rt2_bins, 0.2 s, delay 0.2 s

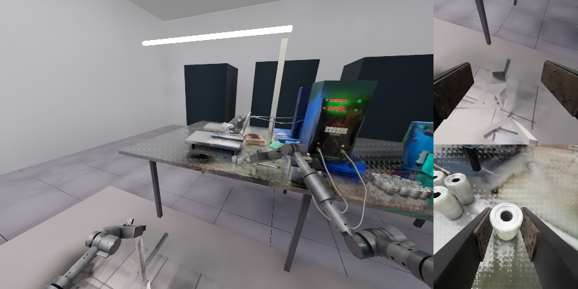R 905 -242 37, 78 22 -58, 27 -96 1, 30. L 665 428 -273, 73 -2 -68, 1 -100 4, 78. Base. Camera 70 0 445, 94 0 -34, 1 -100 2

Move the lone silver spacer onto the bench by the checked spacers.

0 128 128 129 128 128 128 98 128 128 128 128 128 128 1 128 128 128
